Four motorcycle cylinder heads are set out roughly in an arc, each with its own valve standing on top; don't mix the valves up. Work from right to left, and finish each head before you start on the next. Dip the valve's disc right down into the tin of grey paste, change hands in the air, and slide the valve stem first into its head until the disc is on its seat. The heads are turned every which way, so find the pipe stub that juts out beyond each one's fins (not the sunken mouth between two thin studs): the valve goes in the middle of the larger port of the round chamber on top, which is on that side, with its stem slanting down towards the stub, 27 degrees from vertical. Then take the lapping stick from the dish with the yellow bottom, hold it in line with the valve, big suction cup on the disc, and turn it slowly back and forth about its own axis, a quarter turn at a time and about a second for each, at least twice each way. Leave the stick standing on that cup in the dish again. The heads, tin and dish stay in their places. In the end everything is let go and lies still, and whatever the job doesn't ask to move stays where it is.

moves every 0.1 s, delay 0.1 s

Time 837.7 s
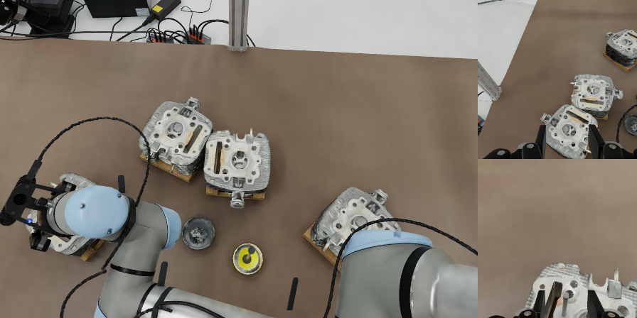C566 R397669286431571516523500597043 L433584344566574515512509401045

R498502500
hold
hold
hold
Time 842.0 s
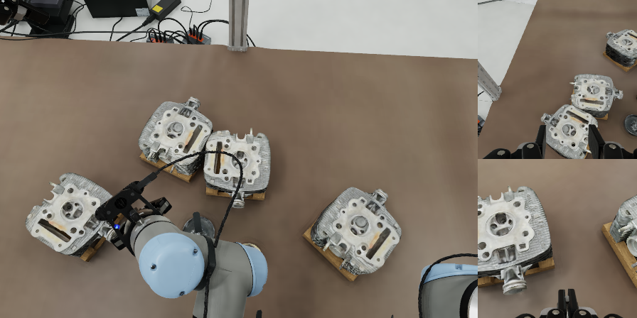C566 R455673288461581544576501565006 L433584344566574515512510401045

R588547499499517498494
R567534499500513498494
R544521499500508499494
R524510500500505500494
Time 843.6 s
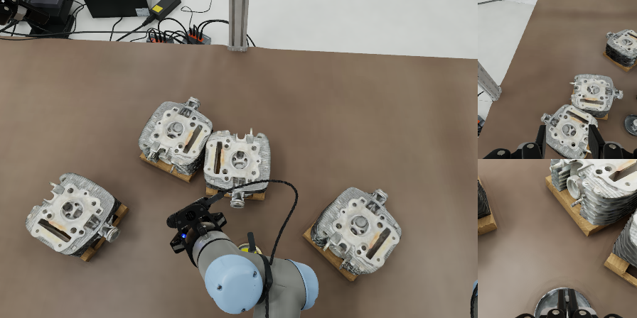C566 R477686288470582549585501552006 L433584344566574515512510401045

R499534500
R500524500
R500514500
R500507500
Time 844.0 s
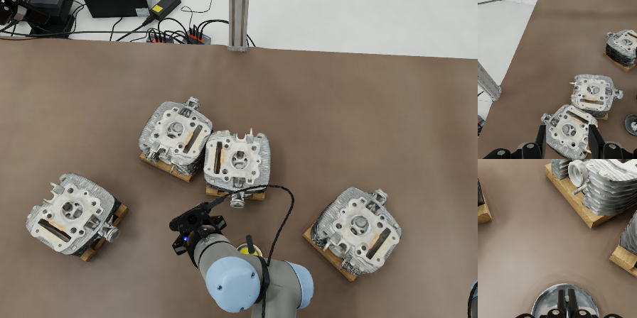C566 R477693287470582549585500553006 L433584344566574515512510401045

R500504500
R500502501
hold
hold
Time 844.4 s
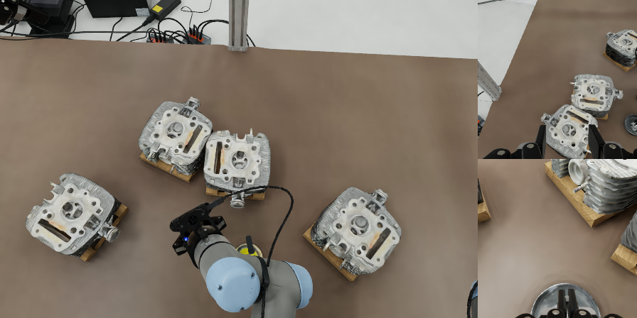C566 R476694288469582549585501553006 L433584344566574515512510401045

hold
R501484500
R501466500
R505446508501500507494
R509431516502500516494
R514424524502500524494
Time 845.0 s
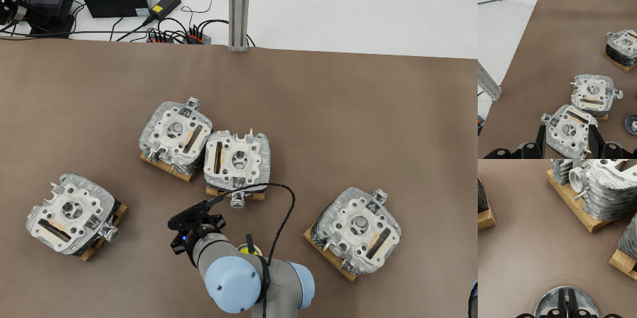C566 R477685288467581549585503553006 L433584344566574515512510401045

R517420528502500529494
R519418531501499532494
R520416532500499534494
R520416532500498534494
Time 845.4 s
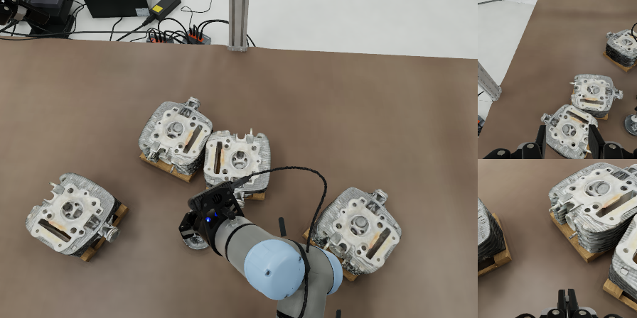C566 R480667295448570550582523553006 L433584344566574515512510401045

R516435524500498526494
R516435524499497526494
R516434524498497527494
R518428527498496529494
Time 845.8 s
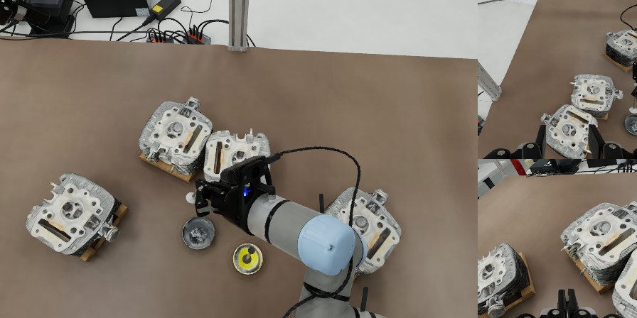C566 R484650301432556549573542554006 L433584344566574515512510401045

R519422529497495532494
R521420530496494532494
R519428527496493533494
R517437523495493533494
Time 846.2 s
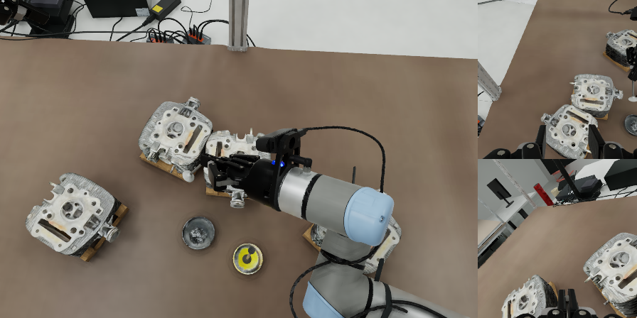C566 R488631308418537544557561555006 L433584344566574515512510401045

R512455516480499533495
R508471510464505532494
R505484506449510532494
R503492503438513531495
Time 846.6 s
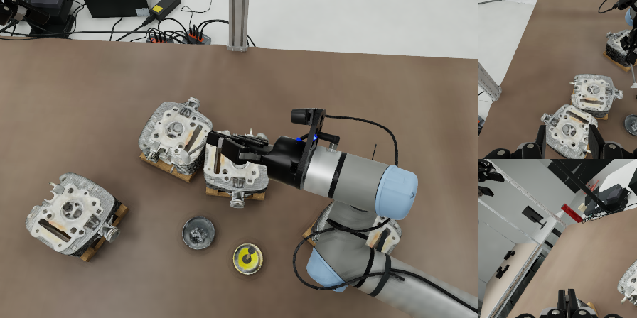C566 R491621312410520539537583541006 L433584344566574515512510401045

R501496502432514531494
R501498502430515531495
R501499501429515531495
R500500501428515531495
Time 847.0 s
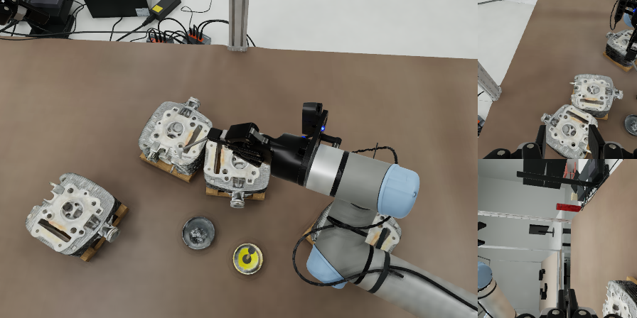C566 R491620313410519539514598485006 L433584344566574515512510401045

R500500500436513527495
R501501500445512523495
R501501500462508516495
R501501500476505510495
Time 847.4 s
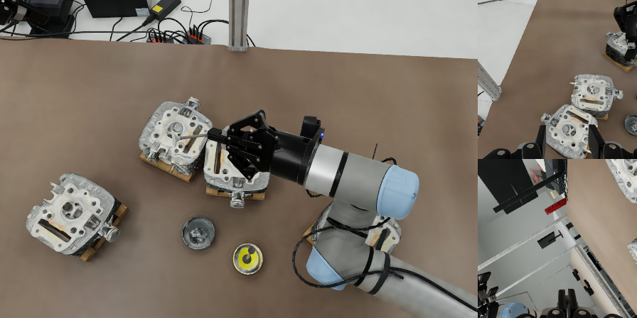C566 R491620313410519539490578439006 L433584344566574515512510401045

R501500500487503505495
R500500500493501502495
R500500500497501501495
hold
